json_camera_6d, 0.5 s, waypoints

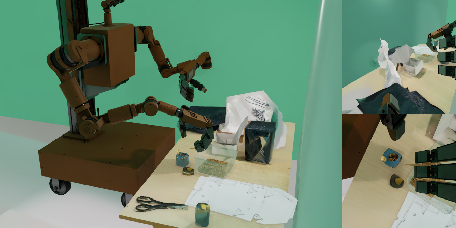R 94 132 1893, -47 79 38, -57 -61 55, 54, tips -132 -48 136, -154 -111 132, -130 -138 127, -108 -165 117. L 200 -159 2325, 89 44 -15, -18 1 -98, 121, tips -131 38 143, -217 178 106, -192 209 104, -162 233 93. Camera 915, 0 -94 -34
{"right": {"position": [0.094, 0.132, 1.893], "rotation": [-0.670, -0.043, -0.742, -0.573, -0.606, 0.552], "gripper": 0.054, "thumb": [-0.132, -0.048, 0.136], "index": [-0.154, -0.111, 0.132], "middle": [-0.130, -0.138, 0.127], "ring": [-0.108, -0.165, 0.117]}, "left": {"position": [0.200, -0.159, 2.325], "rotation": [0.430, -0.899, -0.090, -0.178, 0.013, -0.984], "gripper": 0.121, "thumb": [-0.131, 0.038, 0.143], "index": [-0.217, 0.178, 0.106], "middle": [-0.192, 0.209, 0.104], "ring": [-0.162, 0.233, 0.093]}}

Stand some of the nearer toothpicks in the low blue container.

{"right": {"position": [0.080, 0.138, 1.906], "rotation": [-0.742, -0.020, -0.670, -0.534, -0.586, 0.609], "gripper": 0.054, "thumb": [-0.132, -0.048, 0.136], "index": [-0.153, -0.111, 0.132], "middle": [-0.129, -0.137, 0.127], "ring": [-0.108, -0.166, 0.117]}, "left": {"position": [0.200, -0.159, 2.325], "rotation": [0.430, -0.899, -0.089, -0.179, 0.012, -0.984], "gripper": 0.121, "thumb": [-0.132, 0.038, 0.143], "index": [-0.216, 0.178, 0.107], "middle": [-0.192, 0.209, 0.105], "ring": [-0.161, 0.233, 0.093]}}
